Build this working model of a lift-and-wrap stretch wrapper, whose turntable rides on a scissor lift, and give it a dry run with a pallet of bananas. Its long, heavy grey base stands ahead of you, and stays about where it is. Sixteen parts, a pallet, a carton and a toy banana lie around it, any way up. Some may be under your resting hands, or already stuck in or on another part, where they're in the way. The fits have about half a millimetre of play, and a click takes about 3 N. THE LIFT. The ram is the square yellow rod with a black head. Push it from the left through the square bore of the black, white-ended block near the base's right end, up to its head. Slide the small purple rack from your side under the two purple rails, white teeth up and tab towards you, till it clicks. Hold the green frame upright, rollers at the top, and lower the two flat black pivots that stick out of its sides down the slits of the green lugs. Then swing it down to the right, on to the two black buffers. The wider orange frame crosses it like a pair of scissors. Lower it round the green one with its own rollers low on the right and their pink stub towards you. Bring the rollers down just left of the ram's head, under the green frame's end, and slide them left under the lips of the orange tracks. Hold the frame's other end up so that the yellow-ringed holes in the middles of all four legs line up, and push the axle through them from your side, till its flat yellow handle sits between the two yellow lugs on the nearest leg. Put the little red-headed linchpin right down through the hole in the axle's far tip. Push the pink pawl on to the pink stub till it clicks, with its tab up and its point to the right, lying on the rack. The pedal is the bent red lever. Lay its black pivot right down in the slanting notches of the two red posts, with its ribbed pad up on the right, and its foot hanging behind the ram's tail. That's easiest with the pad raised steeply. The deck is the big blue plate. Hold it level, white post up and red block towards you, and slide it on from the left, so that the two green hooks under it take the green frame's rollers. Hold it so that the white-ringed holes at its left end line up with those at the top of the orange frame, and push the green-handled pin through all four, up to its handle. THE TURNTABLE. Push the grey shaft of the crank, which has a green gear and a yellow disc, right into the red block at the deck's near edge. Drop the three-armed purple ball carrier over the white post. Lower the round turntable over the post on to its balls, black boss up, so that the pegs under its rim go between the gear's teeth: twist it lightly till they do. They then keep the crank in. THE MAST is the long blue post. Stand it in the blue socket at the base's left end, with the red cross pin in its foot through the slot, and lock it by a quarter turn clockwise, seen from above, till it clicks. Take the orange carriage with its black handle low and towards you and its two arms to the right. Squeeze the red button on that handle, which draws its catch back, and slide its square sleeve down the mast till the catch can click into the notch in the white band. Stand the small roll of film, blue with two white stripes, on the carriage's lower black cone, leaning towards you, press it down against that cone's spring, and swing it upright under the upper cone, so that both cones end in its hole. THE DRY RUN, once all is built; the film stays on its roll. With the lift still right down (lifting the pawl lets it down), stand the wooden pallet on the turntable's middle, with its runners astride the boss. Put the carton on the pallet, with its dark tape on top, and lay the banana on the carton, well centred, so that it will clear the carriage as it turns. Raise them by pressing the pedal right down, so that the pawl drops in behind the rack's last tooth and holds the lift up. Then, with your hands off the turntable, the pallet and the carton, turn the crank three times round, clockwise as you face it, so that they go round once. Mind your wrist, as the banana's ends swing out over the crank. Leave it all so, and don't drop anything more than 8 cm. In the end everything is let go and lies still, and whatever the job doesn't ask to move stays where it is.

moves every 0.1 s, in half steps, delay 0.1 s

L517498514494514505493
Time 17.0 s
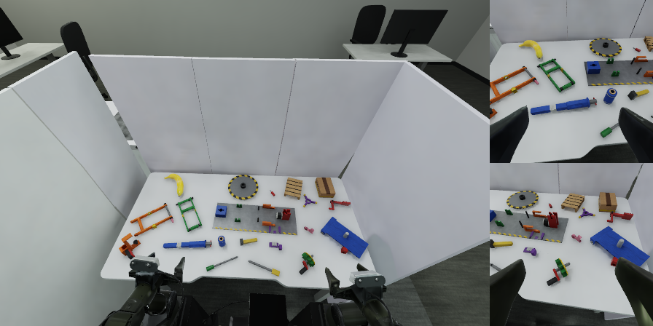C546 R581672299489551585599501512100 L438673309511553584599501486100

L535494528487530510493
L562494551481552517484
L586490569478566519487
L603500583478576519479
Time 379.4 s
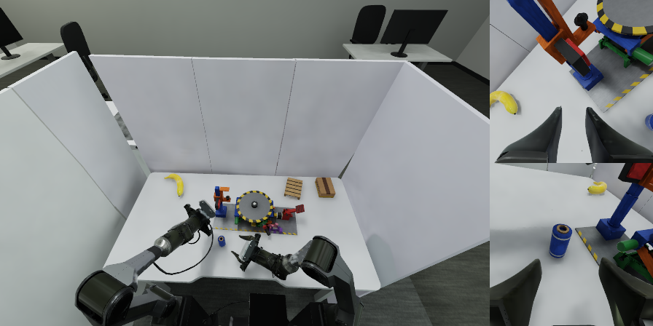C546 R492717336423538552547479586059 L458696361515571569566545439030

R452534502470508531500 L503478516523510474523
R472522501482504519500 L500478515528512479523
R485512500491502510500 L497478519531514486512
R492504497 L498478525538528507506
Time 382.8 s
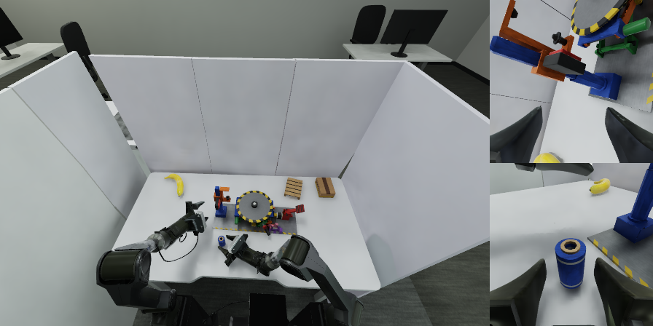C546 R477724341419531551554501584053 L456698368544546577518579442069

R487512510
R487512510
R491510509
R495508504
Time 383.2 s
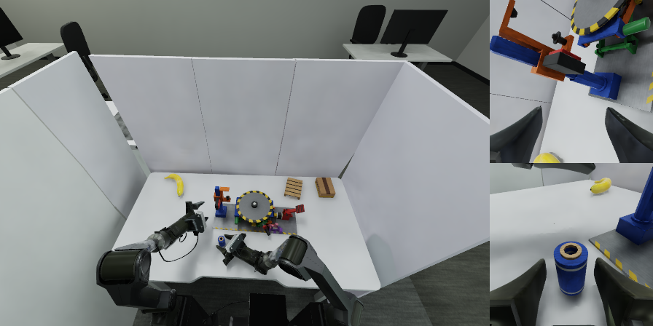C546 R475725342419531551554501584053 L456698368544546577518579442069

R499506503
R501506502497500499468
R501506502497500499468
R501506502499500498481
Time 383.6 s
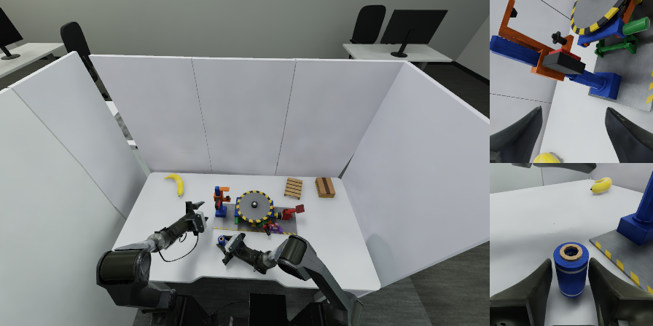C546 R475725342419531550553501585036 L456698368544546577518579442069

R501504502499500498489
R503504501499500498489
R503504501499500498489
R502504499
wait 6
R501480497
R501456497
R504432500
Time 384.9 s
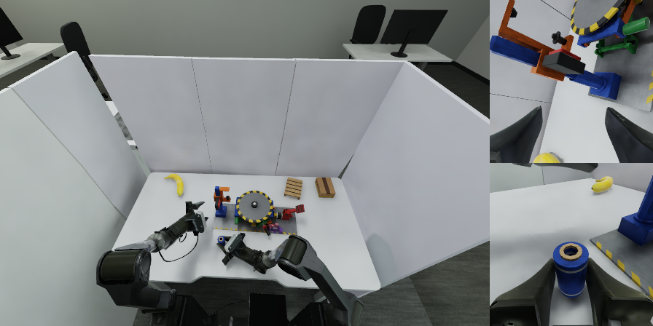C546 R475725342420533550553501585032 L456698368544546577518579442069

R504410505506500504490
R518390520519500509490
R533382534530500508490
R540372555543500507490
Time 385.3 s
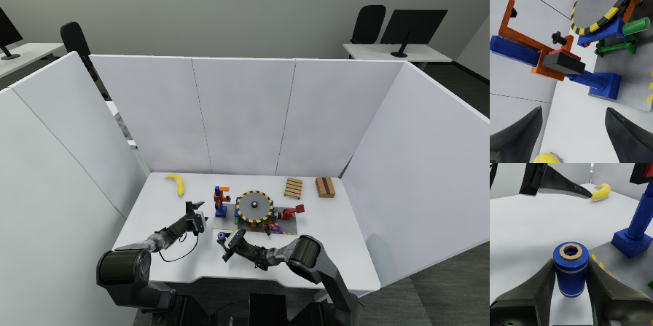C546 R477712344420531551553497585032 L456698368544546577518579442069

R538364571552500508490
R523360586558502507490
R508360595560502506490
R499366595555504506490
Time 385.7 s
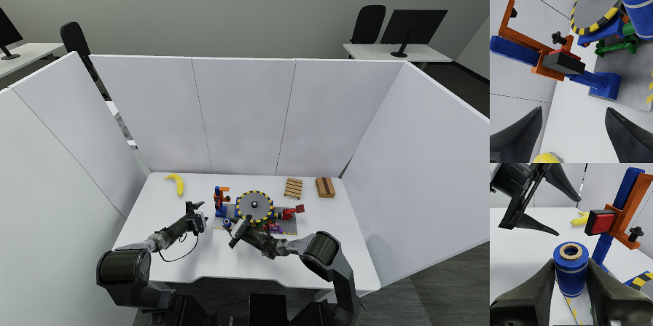C546 R482696357420518557553476581032 L456698368544546577518579442069

R499376586550504504490
R500412568537504503490
R498442554526502504490
R495470542515500504490
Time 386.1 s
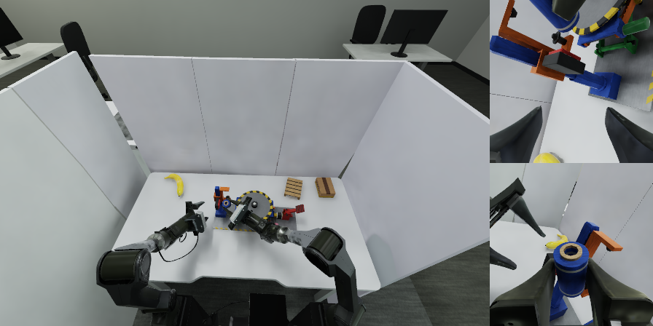C546 R482683370421506561554460574032 L456698368544546577518579442069

R493492538508500503490
R495496524505500502490
R497488512504500505490
R498482505505500506490
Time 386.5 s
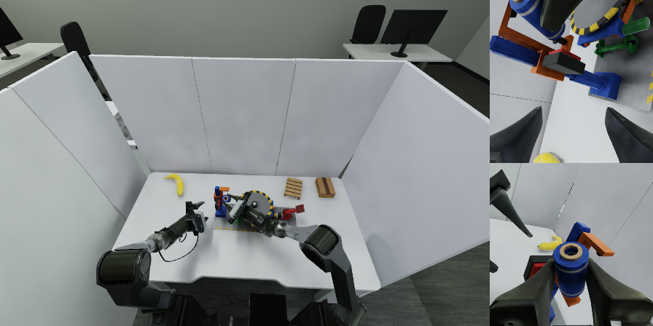C546 R481685374421506561553457573032 L456698368544546577518579442069

R497478503505500506490
R499478503505500506490
R499478503505500506490
R499480503505500506490
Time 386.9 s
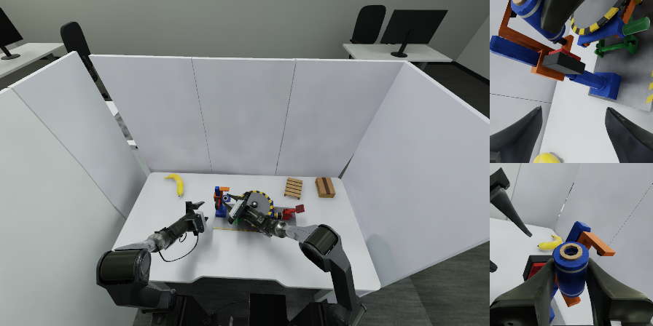C546 R481685374421506561553457573032 L456698368544546577518579442069

R499482503504500505490
R500486500
R500492500
R500496500
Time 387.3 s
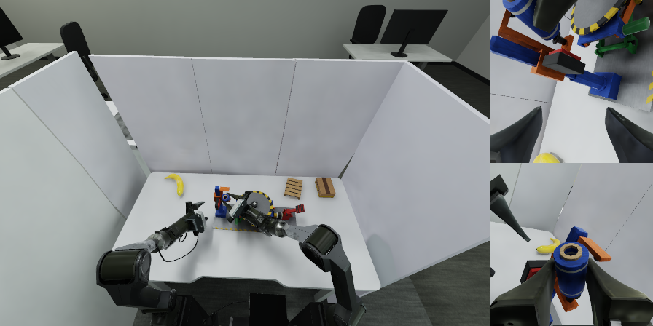C546 R481683375421503561554457572032 L456698368544546577518579442069

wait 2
R501500502
R502502505501500502490
R503502507
R501504508500500504490
R500512509
